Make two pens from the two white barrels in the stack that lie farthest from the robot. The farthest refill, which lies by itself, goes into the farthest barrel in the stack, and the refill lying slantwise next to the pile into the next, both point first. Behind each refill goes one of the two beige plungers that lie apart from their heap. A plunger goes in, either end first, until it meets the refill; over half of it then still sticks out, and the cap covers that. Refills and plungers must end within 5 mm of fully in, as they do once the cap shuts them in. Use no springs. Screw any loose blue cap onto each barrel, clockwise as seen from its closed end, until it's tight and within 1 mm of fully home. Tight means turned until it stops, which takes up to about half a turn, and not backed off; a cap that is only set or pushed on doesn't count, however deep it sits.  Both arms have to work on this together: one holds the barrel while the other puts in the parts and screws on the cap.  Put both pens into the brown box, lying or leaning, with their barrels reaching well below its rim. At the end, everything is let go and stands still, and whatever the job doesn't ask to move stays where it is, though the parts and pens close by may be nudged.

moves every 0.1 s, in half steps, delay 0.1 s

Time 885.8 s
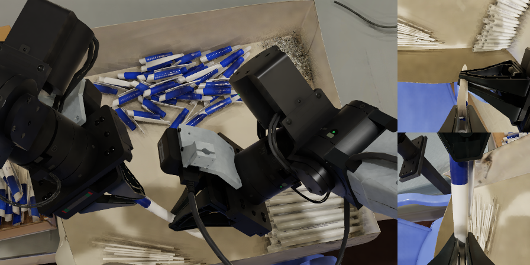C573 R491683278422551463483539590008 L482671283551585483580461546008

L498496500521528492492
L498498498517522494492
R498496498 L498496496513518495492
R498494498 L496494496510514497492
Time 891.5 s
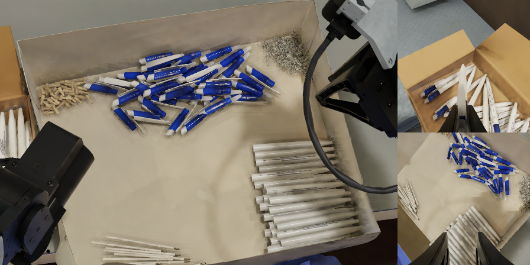C573 R531662309439578515555528579025 L418679286420549533536496593008

L490508497491500511492
L490500497495500510492
L492494499499500506492
L494494499
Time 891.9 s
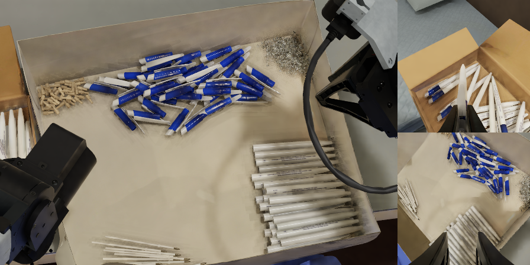C573 R531662309439578515555528579025 L418680286418548531536501593008

L496496500
hold
hold
hold
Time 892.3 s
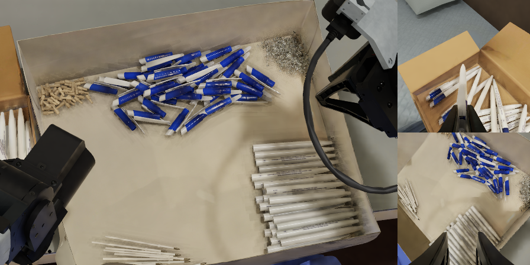C573 R531662309439578515555528579025 L417680286417547531536502593008

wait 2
L500522500500500500508
L500546500
L502570502
L505584509
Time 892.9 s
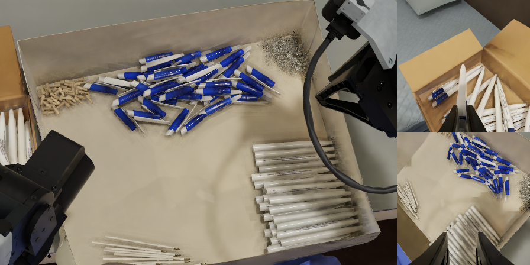C573 R531662309439578515555528579025 L416683285417546530536504593008

L507580513506500497500
L508570515509500495500
L508552515509500495500
L508542515509500495500
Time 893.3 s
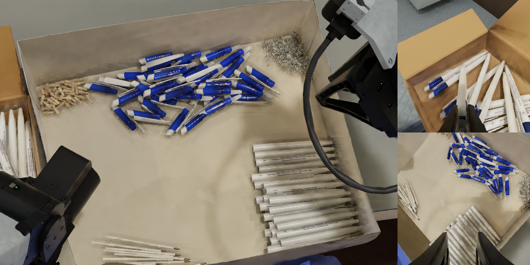C573 R531662309439578515555528579025 L416694284416546530536505593008

L511538511502500484500
L511538507497500474500
L517540506488500459500
L524540503485500448500
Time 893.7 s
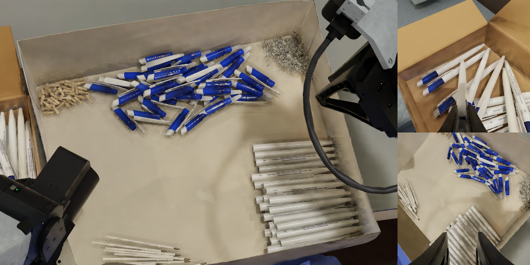C573 R531662309439578515555528579025 L415699285418549529535503593009

L528530505489502455500
L530530503487504452500
L530534501483504450500
L530532501487504454500
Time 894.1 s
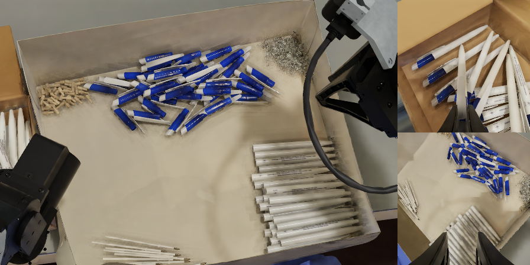C573 R531662309439578515555528579025 L416702285428565524534503594009

L530530501485504450500
L532532501483504448500
L530530501485506452500
L530524503488506459500
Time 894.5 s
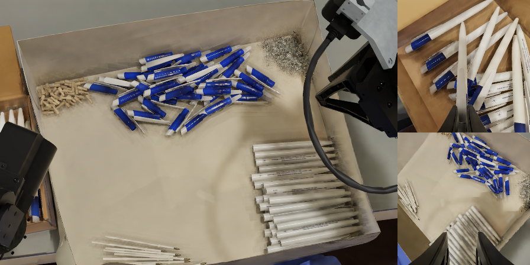C573 R531662309439578515554528579025 L417705284439577519534503594009

L528516505493506469500
L525512507497504476500
L523506506500504482500
L521504508502504484500
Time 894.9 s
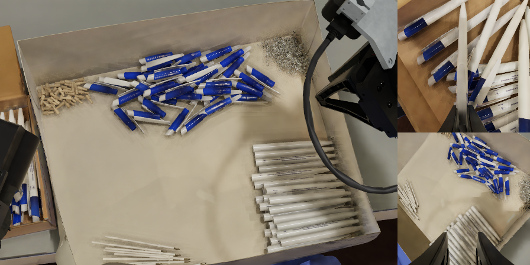C573 R531662309439578515554528579025 L418707283447583516535504594009

L521502508501504486500
L521502508501504486500
L519500508503504488500
L513498509503502492500
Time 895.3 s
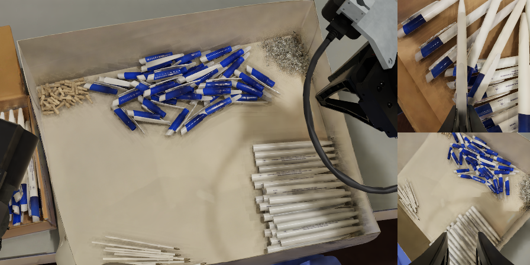C573 R531662309439578515554528579025 L419708283450585516536504593009

L509498507503502494500
L503498506
L501498506
L500498504
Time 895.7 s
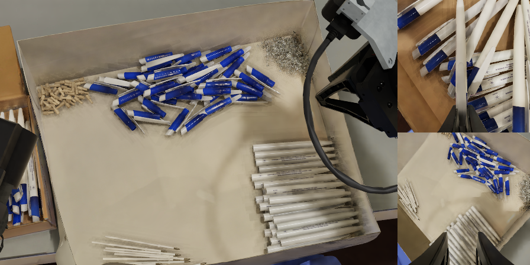C573 R531662309439578515554528579025 L420708284453587516537502593009

L500496504
L498496504
L498496502
L500496504
L500496502
L498498502
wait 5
L500498502502498502515
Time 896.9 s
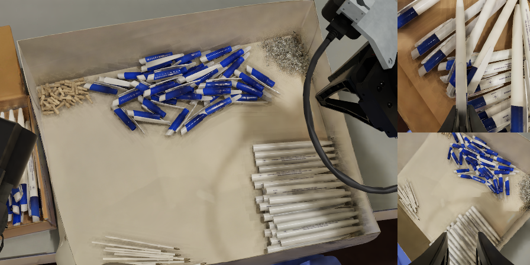C573 R531662309439578515554528579025 L420708284454587517537502593009

L500498502502498502515
L500498502502500502509
hold
hold
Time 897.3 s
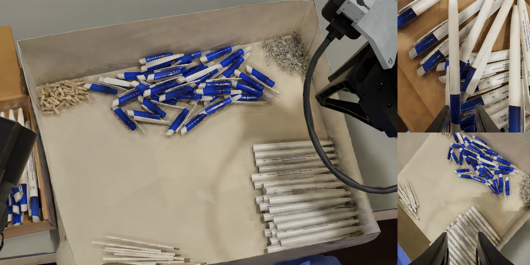C573 R531662309439578515554528579025 L421708284454587517537501593023

hold
L502482498
L504464496
L507426495
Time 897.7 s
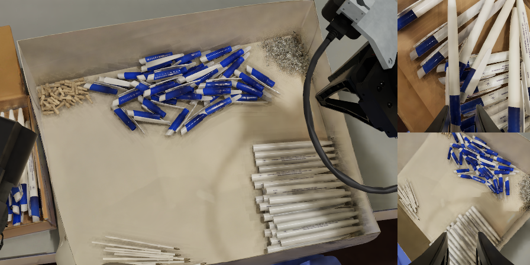C573 R531662309439578515554528579025 L420707285453587518537501593023

L507394493
L501364488
L494352481492500503500
L489372473485500505500
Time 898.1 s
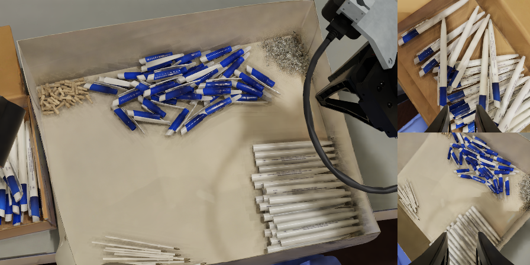C573 R531662309439578515554528579025 L422689288455586523536495593023

L483398466483500506500
L486450460479500506500
L486486462479500506500
L489504471483500504500
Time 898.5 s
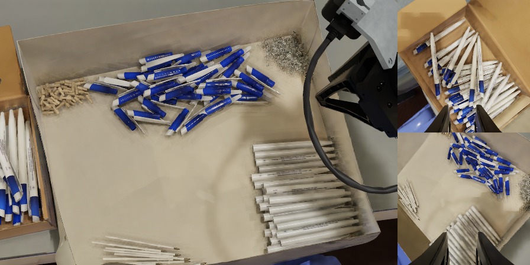C573 R531662309439578515554528579025 L422672288454586522536495593023

L492506479488500503500
L495506485492500501500
L495506489492500501500
L497506492494500501500
